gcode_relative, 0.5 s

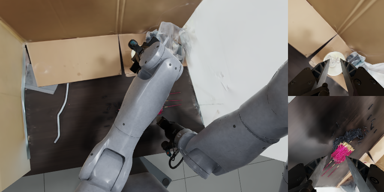R 216 -141 75, 38 16 -91, 61 70 38, 49. L 503 -65 114, 47 5 -88, 70 -63 33, 29. Camera 271 68 713, 9 -22 -97, -10 -97 21

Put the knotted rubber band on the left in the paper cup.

T1 G91 G1 X0.0 Y0.0 Z0.0 A0.0 B0.0 C0.0 S49.8
T2 G91 G1 X2.1 Y-8.7 Z-21.9 A-6.6 B12.2 C-1.6 S0.0
